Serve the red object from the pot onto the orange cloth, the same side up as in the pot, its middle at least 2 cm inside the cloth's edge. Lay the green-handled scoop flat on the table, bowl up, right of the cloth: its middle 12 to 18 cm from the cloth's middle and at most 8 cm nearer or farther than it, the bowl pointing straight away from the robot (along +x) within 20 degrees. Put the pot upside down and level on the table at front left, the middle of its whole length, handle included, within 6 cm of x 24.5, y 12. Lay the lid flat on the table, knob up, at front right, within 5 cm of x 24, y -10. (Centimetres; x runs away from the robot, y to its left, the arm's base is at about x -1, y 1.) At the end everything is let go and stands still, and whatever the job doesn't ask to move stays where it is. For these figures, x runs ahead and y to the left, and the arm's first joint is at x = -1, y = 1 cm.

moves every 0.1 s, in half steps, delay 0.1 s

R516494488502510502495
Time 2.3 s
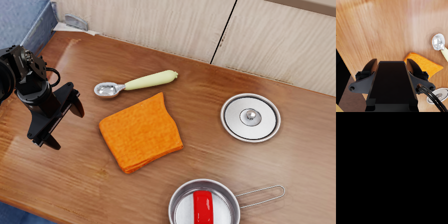C555 R459639339515598509448515416056

R525488477501518506494
R546492467501530508500
R558498469501536510500
R566504466501536510500
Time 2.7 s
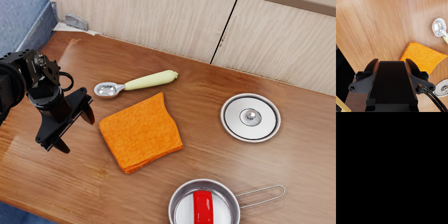C555 R465637335514599508437515424051

R566504466501538510500
R566504466501538510500
R566504466501536508500
R567506464501538508500
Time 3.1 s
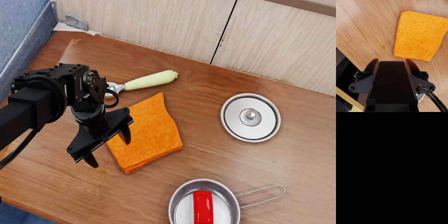C555 R479638328510599504419511443051

R567508464501538510500
R541506479501522506500
R543506481501522506500
R553506478499528508500
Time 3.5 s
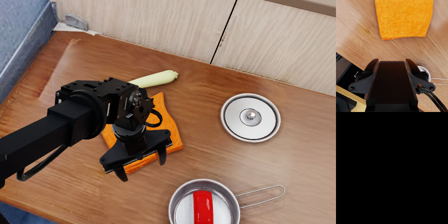C555 R490638322507600503407507464051

R540504485499520506500
R543506481499522506500
R549506478499526508500
R539506480499520506500
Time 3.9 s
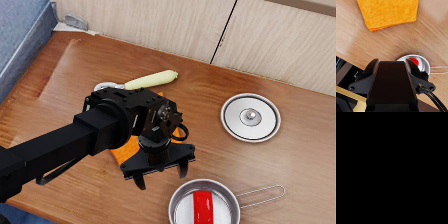C555 R500639316505600502402505481051

R534508484499518506500
R532512486499518506500
R532512486499518506500
R527510489501516506500
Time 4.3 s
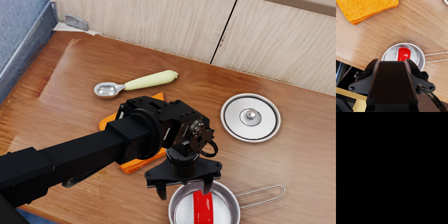C555 R506640313503600500400503493051

R515506496502508504500
R510508499500506504500
R510510501502506504500
R512512499502506504500
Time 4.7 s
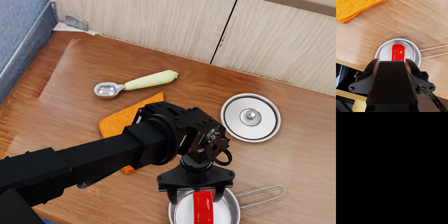C555 R509641312502600500400502498051

R512512497500506502500
R512512499500506502500
R512510501502506502500
R510508501
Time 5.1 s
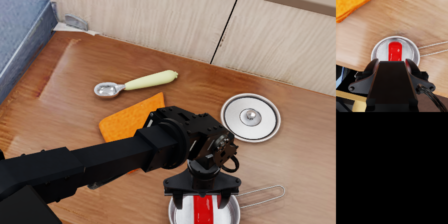C555 R511643310500600499400500502051

R508506503
R504502504
R503502506
R501502506
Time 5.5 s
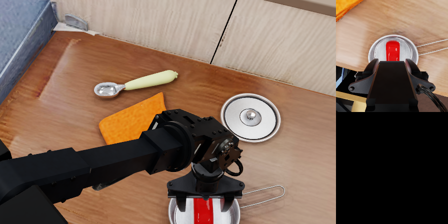C555 R512643310500600499400500503051

R501502506
R500502504
hold
hold
hold
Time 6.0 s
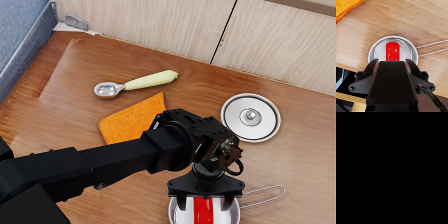C555 R512644310500600500400500504051

R500514502
R500524502
R496526498
R494520497498498504500
R494518497
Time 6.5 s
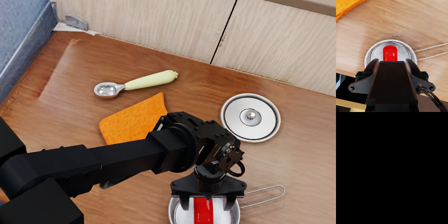C555 R513646311501600501400501504051

R496518498
R496516498
R494518497
R493516495
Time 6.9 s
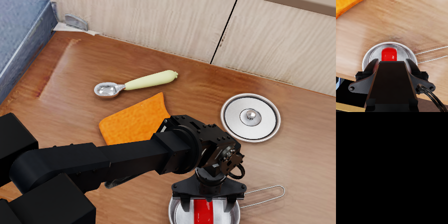C555 R513649312501600502400501504051

R493510495
R492506497
R494504497
R495504495
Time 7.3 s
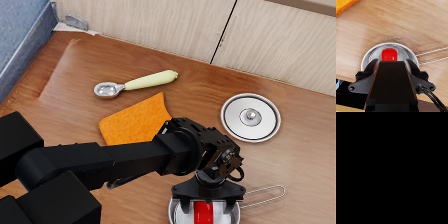C555 R513650312501600501400501504051

R493504495
R492504497
R496502498
hold
hold
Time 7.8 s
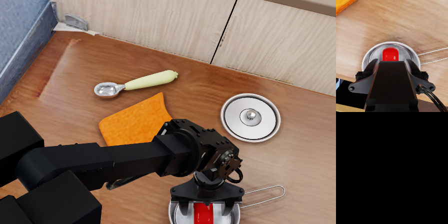C555 R513651311500600501400500504051

R498500500500500500460
R500500500500500500460
R500500500500500500464
R502500500500500500471
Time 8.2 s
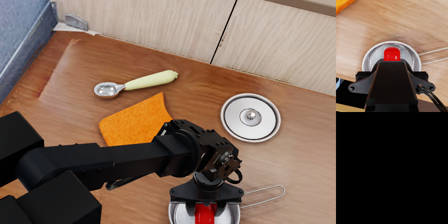C555 R512651311500600501400500504030

R502500500500500500471
R500500500500500500471
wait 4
R499468506
R501436512
R475432537500516500490
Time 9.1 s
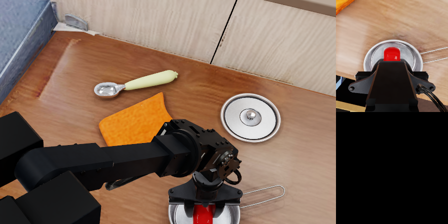C555 R511649310497600499400497504030

R462432570503532494490
R449460577500524496490
R451484571502518496490
R454496563500518498490
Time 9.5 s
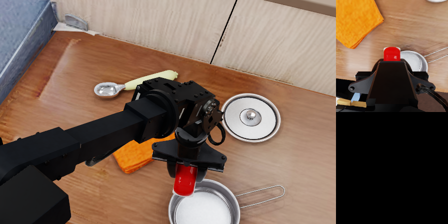C555 R503639323499600502404498527030

R469496541498510498490
R471498541498510500490
R464498552498518500490
R456500563498520498490
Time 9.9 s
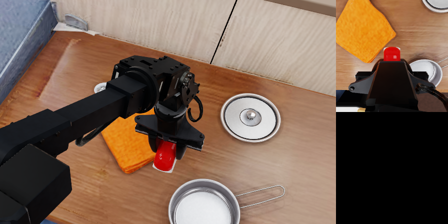C555 R498639331499600502407498537030

R467500542498510498490
R474512535498510498490
R475518539498516498490
R475522539498514498490
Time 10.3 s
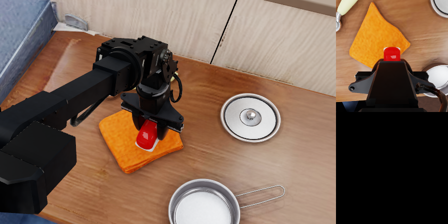C555 R491641341499600501414498550030

R478516534500510498490
R485510524500506498490
R494512513
R497516506
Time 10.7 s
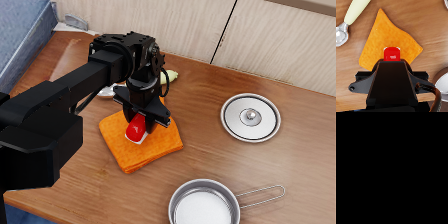C555 R487645345499600500416499554030

R500516502500502498490
R500514500
R500514500
R498512500
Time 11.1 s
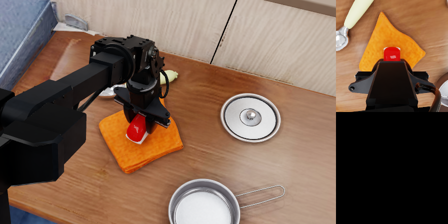C555 R488647347499600502416498555030

R496514498
R496510498
R500504500
hold
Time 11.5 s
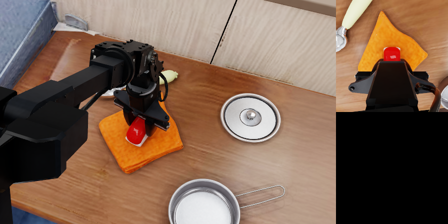C555 R487649347499600502416498555030

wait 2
R500500500498502498518
R500498500500502498518
R504470500500500498515
R508442503
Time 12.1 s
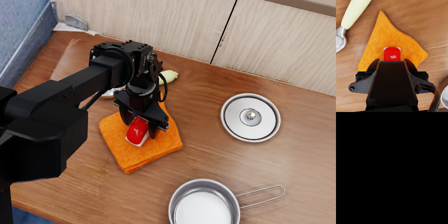C555 R487649346500600501417499555045

R534434488497512508500
R561432479499524512500
R574460470496528514500
R578484467496528514500
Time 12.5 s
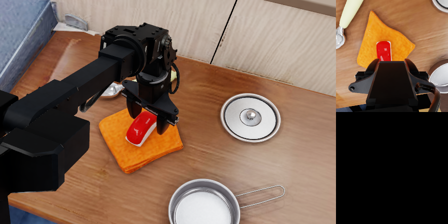C555 R493640343495600497422498562047

R564496471496522514500
R564500469494522513500
R566502468492524515500
R562502469492524513500
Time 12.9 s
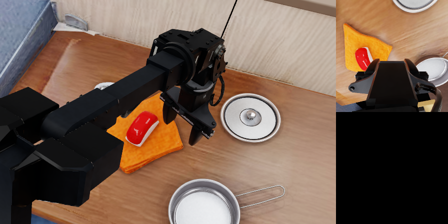C555 R507638337484599494434494575047

R566502468492524513500
R568500468492524513500
R564502471493522511500
R562504467492522513500
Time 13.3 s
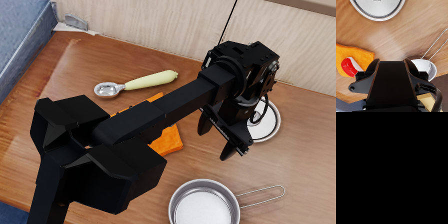C555 R517639332477597491445495583047

R564502467490522513500
R562502467490522513500
R558508469491522511500
R552510470491520509500
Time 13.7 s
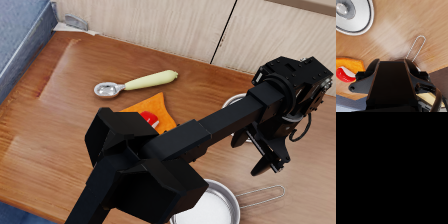C555 R530639326466593488458497591047

R545508473493516507500
R537506478495514505500
R526502483496510504500
R520504486496508504500
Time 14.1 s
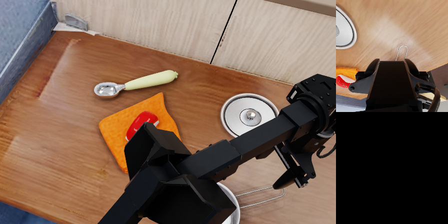C555 R537641322461591487466499594047

R516506488498508504500
R516506488498506504500
R514506488498506504500
R513506489498506502500
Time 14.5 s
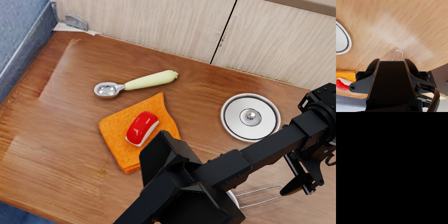C555 R539643321459590487469500595047

R514504488496506502500
R511502489498506502500
R507500491
R505496493
